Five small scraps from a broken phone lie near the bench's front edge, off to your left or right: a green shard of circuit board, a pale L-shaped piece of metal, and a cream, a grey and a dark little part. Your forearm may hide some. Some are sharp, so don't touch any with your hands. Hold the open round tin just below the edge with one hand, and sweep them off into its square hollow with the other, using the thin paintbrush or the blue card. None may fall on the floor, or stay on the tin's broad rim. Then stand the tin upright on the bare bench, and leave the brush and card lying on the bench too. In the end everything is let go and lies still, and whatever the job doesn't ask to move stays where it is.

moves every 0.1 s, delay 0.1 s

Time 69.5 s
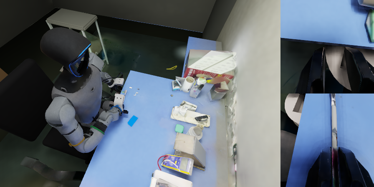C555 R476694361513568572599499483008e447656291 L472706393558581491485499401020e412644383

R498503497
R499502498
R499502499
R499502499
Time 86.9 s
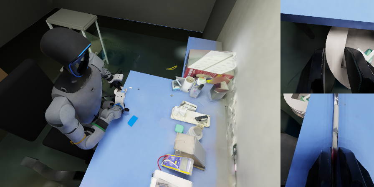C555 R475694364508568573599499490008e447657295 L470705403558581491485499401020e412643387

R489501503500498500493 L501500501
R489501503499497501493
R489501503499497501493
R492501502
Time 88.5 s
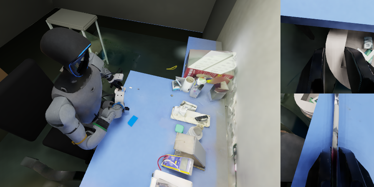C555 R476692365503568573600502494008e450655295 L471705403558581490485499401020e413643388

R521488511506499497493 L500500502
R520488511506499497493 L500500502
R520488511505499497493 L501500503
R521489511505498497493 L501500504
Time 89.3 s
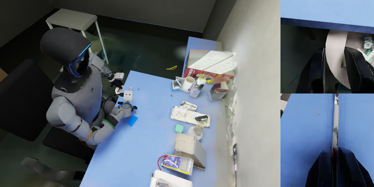C555 R487693367501568573600503496008e458653300 L472705405558581490485499401020e414643389

R517493511505498497493 L502500505
R515497511505498496493 L502500504
R514499510505499496493 L501500505
R511500508504500496493 L500500503
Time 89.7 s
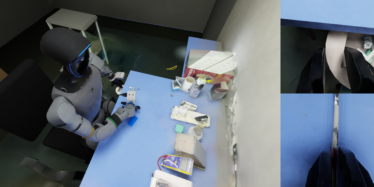C555 R491694369499566575600503498008e460651303 L473705407558581490485499401020e414644390

R508503505501500497493
R505503503498501498493
R502502501495501499493
R500501499495501499493
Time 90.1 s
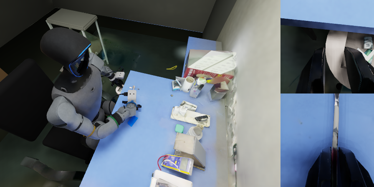C555 R492694371500565576600501499008e461651305 L473705407558581490485499401020e414644390

R497501498495501499493
R494501499497500499493
R491501500
R491501500
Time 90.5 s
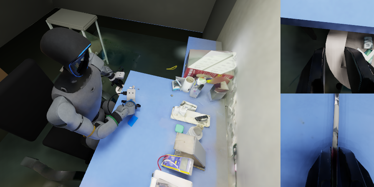C555 R490694371501568573600500498008e460651304 L472705407558581490485499401020e414644390

R491501500499499500493
R492501500
R494501500
R494501500500499500493
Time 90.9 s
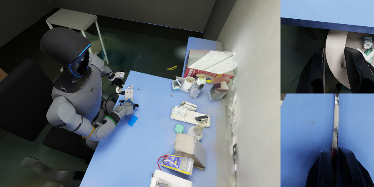C555 R487694371501568573600500499008e459652304 L472705407558581490485499401020e414644390

R494501500
R494500500
R495501499499499500493
R495501500
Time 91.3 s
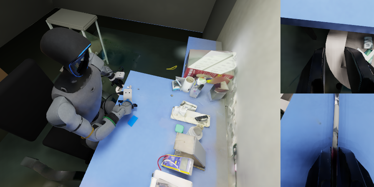C555 R485694371500568573600500500008e458653303 L472705407558581490485499401020e414644390

R496501500
R496501500
R496501499
R495501499500499500493
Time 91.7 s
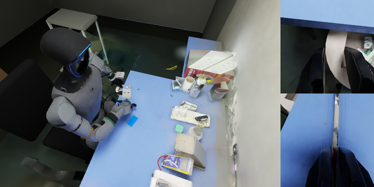C555 R484694371499568573600500501008e457653303 L472705407558581490485499401020e414644390

R495501500
R497501500
R497501500
R496501500
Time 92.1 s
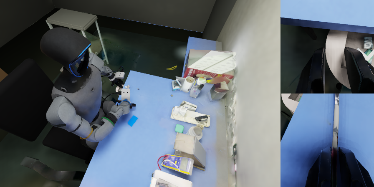C555 R483694371499568573600500502008e457653302 L472705407558581490485499401020e414644390

R495501500499499500493
R497501499
R499501499
hold
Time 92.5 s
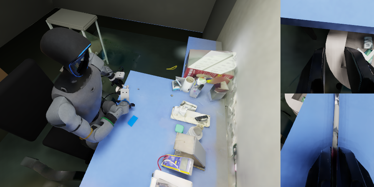C555 R481694371498568573600500502008e456654302 L472705407558581490485499401020e414644391

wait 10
L500500505
L501500509
R496501499 L501500508
R492501500 L500500504
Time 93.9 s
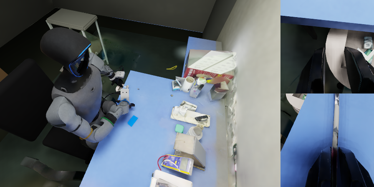C555 R481694371498568573600500503008e456654302 L473706409558581490485499401020e415644391

R489501502500499500493
R489501502
R489501502499498500493
R489501502
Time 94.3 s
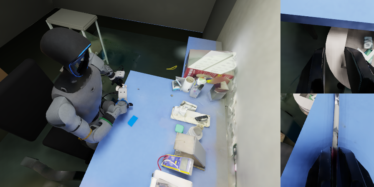C555 R477694372497568573600500504008e455655302 L472706409558581490485499401020e415644392

R492501501
R494501501
R497495500501500500493
R499490500503500500493
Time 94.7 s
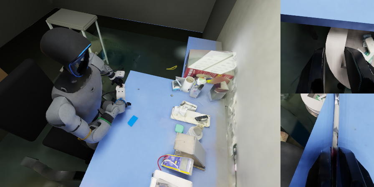C555 R475694372497569573600500505008e454655301 L473706409558581490485499401020e415644392

R504486500505501500493
R511483501506502499493
R516481503507502498493
R517477505508502497493
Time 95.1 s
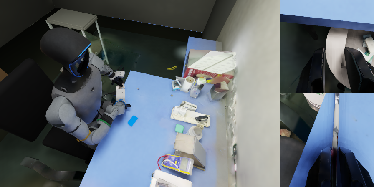C555 R476694369496569572600503502008e454655300 L473706409558581490485499401020e415644392

R514479508508501497493
R515482508507501497493 L500500499
R518485507506501497493
R522487506505502496493 L500500498
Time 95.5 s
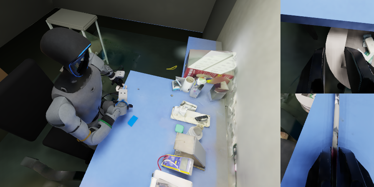C555 R480692368498568573600503500008e455654299 L473706409558581490485499401020e415644392

R522487506505502496493 L500500498
R522487506506502497493 L500500497
R522486506506502497493 L499500497
R522486506506502497493 L499500496
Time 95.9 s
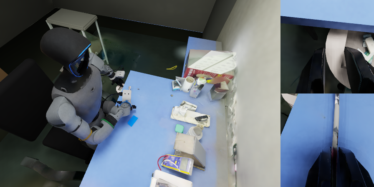C555 R486692367501568573600503496008e457653300 L473705409558581490485499401020e415644392

R520486507506502496493 L499501496
R520487507505502496493 L499501496
R521487507505502496493 L499501496
R522488506505502496493 L499501496
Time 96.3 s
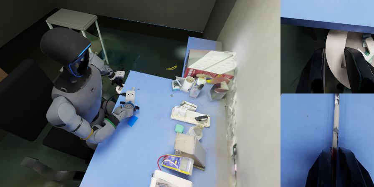C555 R491692366504568573600503493008e459652301 L473705409558581490485499401020e415644391

R522488506506502496493 L499501496
R522488506506502496493 L499501497
R523487506505502496493 L499501497
R521487507505501496493 L498501497
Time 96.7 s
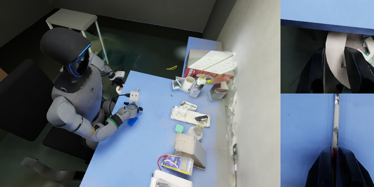C555 R497693365506568573599503489008e461651302 L473705408559580490485498401020e415644391

R518492507505501497493 L498501497
R516496507505501497493 L499501498
R516499507505501496493
R513500507503500496493
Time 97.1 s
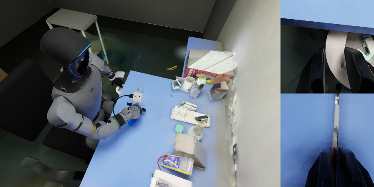C555 R501694365507567574599503488008e463649305 L473705407558581490485498401020e414644391

R509503505502500497493
R505503502498501498493
R502501501495501499493
R497501500494502500493
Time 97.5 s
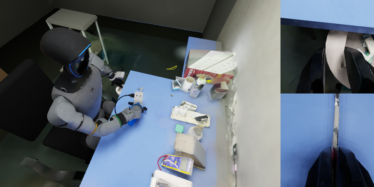C555 R502694367508566575599501489008e464649307 L473705407558581490485498401020e414644391

R492501501496501499493
R487500503
R484500503
R483501503
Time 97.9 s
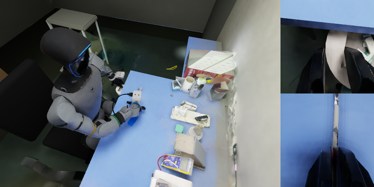C555 R499694368510568573599500487008e462650306 L473705407558581490485498401020e414644391

R489500503
R489500503
R487501503
R484501504
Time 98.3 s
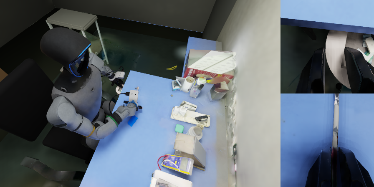C555 R494694369510568573599500487008e459652304 L473705407558581490485498401020e414644391

R489501502
R489501502
R489501502499498500493
R487501502
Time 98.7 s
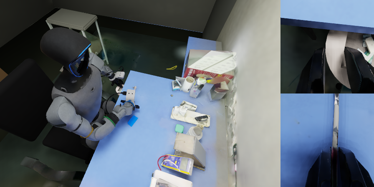C555 R490694370509568573599499488008e457654304 L473705407558581490485498401020e414644391

R490501501499498500493e493504501
R490501501499498500493
R492501501
R492501501499498501493
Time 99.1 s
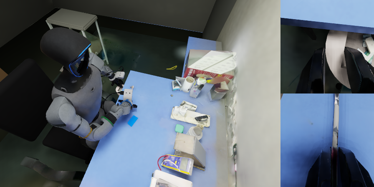C555 R487694370508568573600499490008e455655304 L473705407558581490485498401020e414644391

R492501501
R492501500500498501493
R493501500
R494501501500498500493
